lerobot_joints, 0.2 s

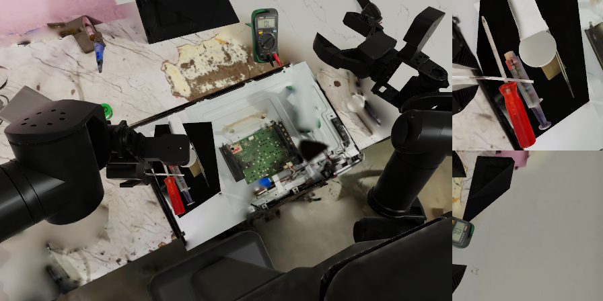R joints -1 -10 -27 -147 1 70 46, 475 -330 247, 93 26 -27, 27 -96 1, 94. L joints -104 48 -119 -124 31 38 -47, 352 115 46, -9 -21 -97, -91 42 0, 19. Camera 206 134 713, 18 -30 -94, -40 -89 21
{"right_j1.pos": -0.7, "right_j2.pos": -10.4, "right_j3.pos": -27.3, "right_j4.pos": -147.2, "right_j5.pos": 1.1, "right_j6.pos": 69.7, "right_j7.pos": 46.2, "right_grip.pos": 100, "left_j1.pos": -103.5, "left_j2.pos": 48.0, "left_j3.pos": -119.4, "left_j4.pos": -123.9, "left_j5.pos": 30.7, "left_j6.pos": 38.2, "left_j7.pos": -47.2, "left_grip.pos": 20}

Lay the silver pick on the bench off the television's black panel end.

{"right_j1.pos": -0.7, "right_j2.pos": -10.4, "right_j3.pos": -27.3, "right_j4.pos": -147.2, "right_j5.pos": 1.1, "right_j6.pos": 69.7, "right_j7.pos": 46.2, "right_grip.pos": 100, "left_j1.pos": -101.8, "left_j2.pos": 46.8, "left_j3.pos": -119.6, "left_j4.pos": -123.1, "left_j5.pos": 30.8, "left_j6.pos": 38.6, "left_j7.pos": -46.0, "left_grip.pos": 21}
